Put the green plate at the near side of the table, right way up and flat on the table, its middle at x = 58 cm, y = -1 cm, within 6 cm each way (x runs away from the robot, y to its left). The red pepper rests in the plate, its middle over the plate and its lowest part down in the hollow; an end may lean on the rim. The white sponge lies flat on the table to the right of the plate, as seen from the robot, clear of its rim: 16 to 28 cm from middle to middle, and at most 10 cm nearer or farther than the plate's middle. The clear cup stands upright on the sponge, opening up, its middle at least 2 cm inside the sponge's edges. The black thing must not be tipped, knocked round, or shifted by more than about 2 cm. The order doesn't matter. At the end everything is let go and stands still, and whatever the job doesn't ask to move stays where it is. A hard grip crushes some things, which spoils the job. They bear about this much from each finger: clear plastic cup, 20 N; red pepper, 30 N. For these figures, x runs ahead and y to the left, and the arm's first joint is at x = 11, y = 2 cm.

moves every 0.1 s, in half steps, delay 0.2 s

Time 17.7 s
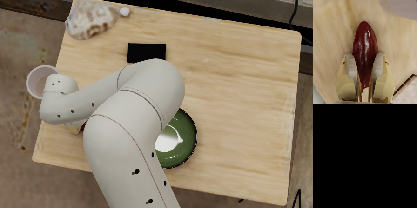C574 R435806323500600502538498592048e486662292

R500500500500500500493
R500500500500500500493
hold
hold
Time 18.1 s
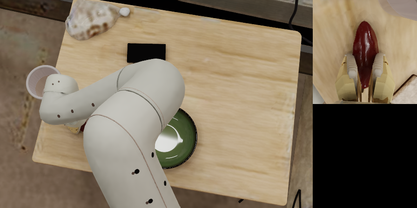C574 R435806323500600502538498592048e487660291

hold
R502478500
R504458499
R540434495
R575422487
R613436484
R628458478
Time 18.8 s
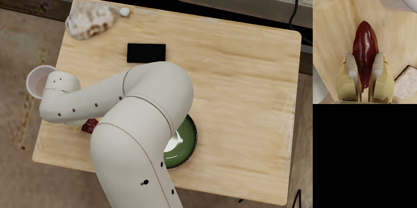C574 R442796321500600502537498593048e494655285

R642480475
R642488475
R642500473
R645508472
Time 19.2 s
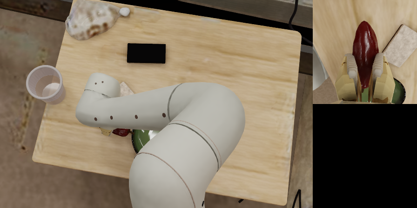C574 R468791316500600502537498593048e510647272

R638526474
R628540476
R586552480
R552556486
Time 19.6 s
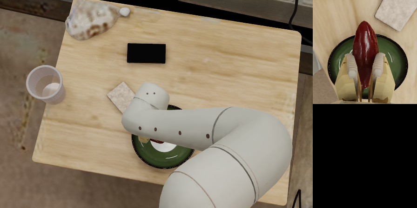C574 R494795312500600503537497593048e521647265

R519546492
R511532493
R503516497
R502506500
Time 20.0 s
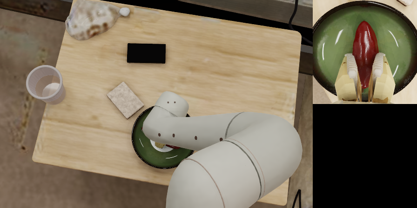C574 R501804310500600503538498592048e524650267

hold
hold
hold
R500500500500500500521
R500500500500500500521
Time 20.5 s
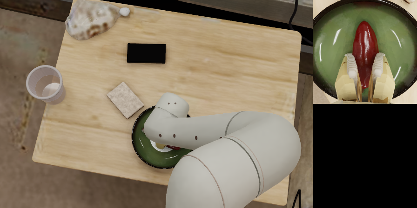C574 R501805310500600502538498592048e524651268

R500500500500500500514
hold
hold
hold
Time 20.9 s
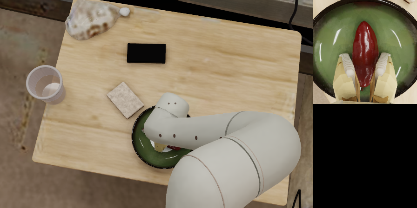C574 R501805310500600502538498592067e524651268

hold
R500476500
R500452500
R467436536500512500500
R436436568500526500500
R403460597502538501535
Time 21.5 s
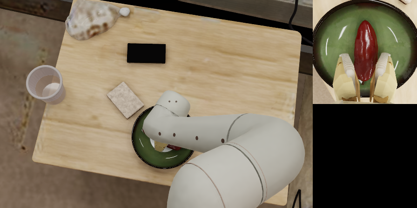C574 R500797311501600501542499591067e523649267

R397484604502550500535
R394506601500546500522
R397516596500540500500
R431528563500524500500
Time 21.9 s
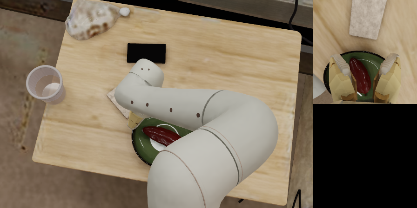C574 R480792331501600502569498572102e513651275

R457534537500508500500
R487522515
R493508506
hold
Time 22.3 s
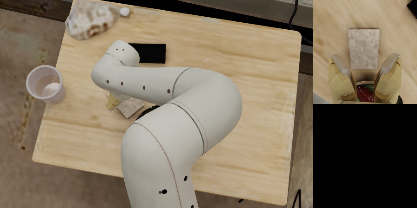C574 R470797341501600502577498564102e505657285

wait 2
R500516500
R500530500
R500540498
R501542498
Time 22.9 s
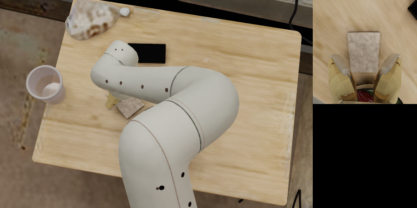C574 R470800341501600502577498564102e504659286

R500534498
R500524498
R500512498500500500460
R502504500500500500460
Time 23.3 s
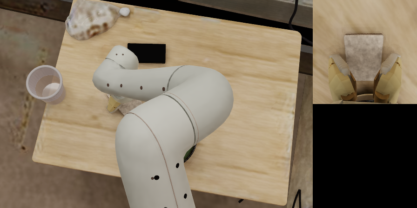C574 R470807341501600502577498564102e502662289

R502502500500500500460
R501502498498500500476
R500502498498500500482
R501502498500500500482
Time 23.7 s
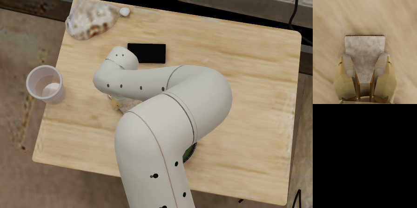C574 R470807341501600502577498564064e502663290

R501502498500500500482
R501502496
R501502496
R501502496
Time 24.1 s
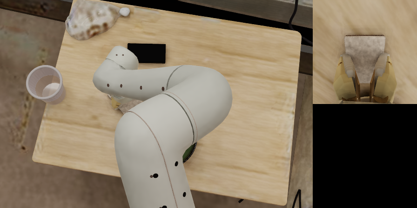C574 R470807341500600502577498564064e502662289

R501502496
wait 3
R501480498
R501458498
R509414502
R516384498
R557404480
R594438462
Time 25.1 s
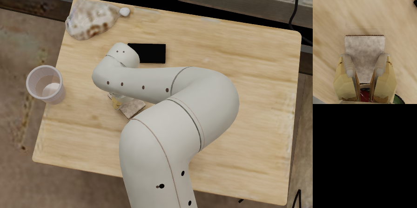C574 R472794339501600500577499564064e507656283

R621470447
R623484445
R626492440
R626492442
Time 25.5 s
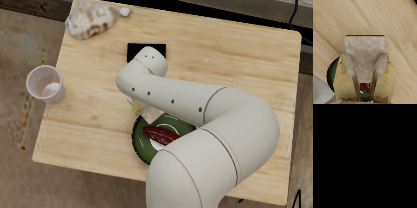C574 R493787328501600501576499565064e519648268

R628492443
R628494441
R630494441
R630494441
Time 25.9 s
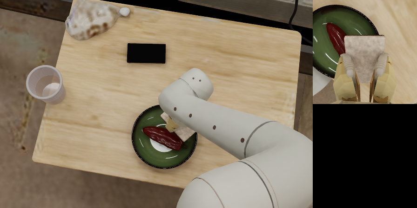C574 R518787316500600501576499565064e530644255

R630496441
R632500440
R599546456
R566590474
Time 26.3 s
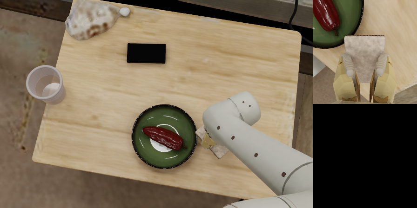C574 R543787303500600501575499566064e539645246

R528592487
R515572492
R505544503
R499530504
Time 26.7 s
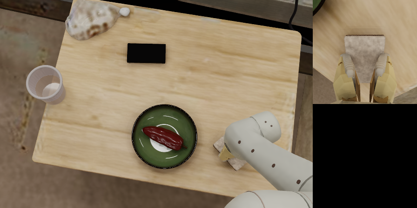C574 R552804299500600502577499564064e544651248

R500512508
R501502506
R501498506
R501498506
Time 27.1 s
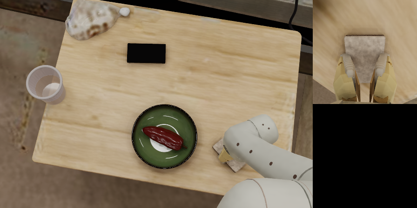C574 R552807299500600501577499564064e545654252

R501498506
R501498506
R501498506
R501498506
R501498506
R501498506
R499500506
R499500504
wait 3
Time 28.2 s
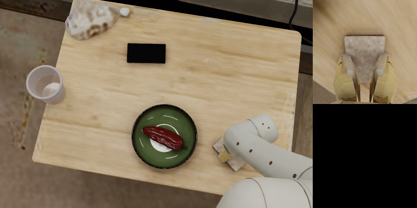C574 R552807299501600502577498564064e545654252

R500498500500500500527
R500498500500500500527
R500500500500500500520
hold
hold
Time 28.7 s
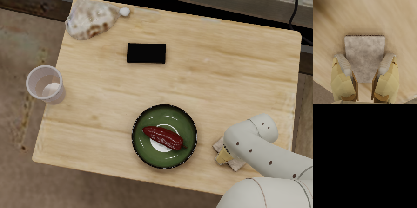C574 R552807299501600502577498564089e545654252

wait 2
R498478500
R497456503
R457440520500502500460
R420436535500502500460
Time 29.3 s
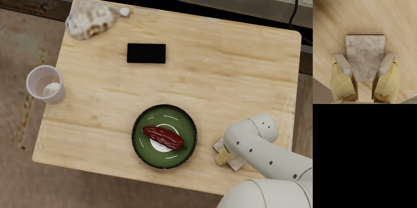C574 R551804299501600501577499564089e543652251

R383448552500498502460
R374460556499500502480
R365468556497500505492
R366470558
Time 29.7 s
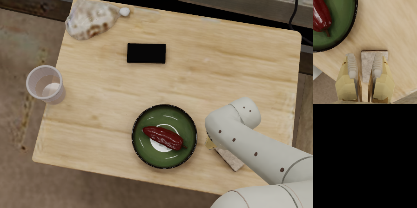C574 R533793308500600500579500562037e536646251

R368470558499500504500
R365470556
R364470559499500504500
R363470557497500505500
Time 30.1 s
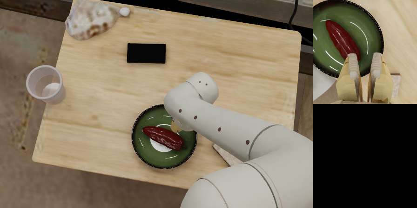C574 R507787319497600499580503560037e527646260

R365470556497502505500
R365474554497502505500
R365474554497500505500
R365474554497500503500
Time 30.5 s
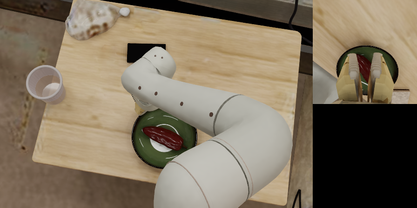C574 R481781330494600497581506558037e516647270

R367474554497502503500
R367474554497502505500
R369474553
R369476553499502502500
